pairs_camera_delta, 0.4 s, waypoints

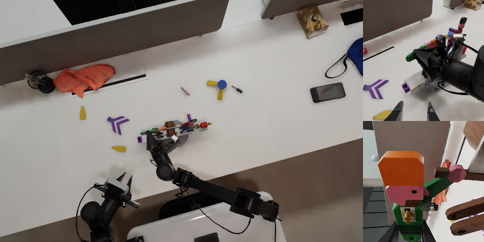R -130 54 1153, -46 -85 28, 12 25 96, 24. L -194 201 1022, 38 -73 56, 91 42 -7, 24. Camera 1353, 0 -16 -99

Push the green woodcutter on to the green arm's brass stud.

R: position x=+3 y=+3 z=+5 rotation rx=+3.7 ry=+12.7 rz=-2.3 grip=-24 | L: grip=+1
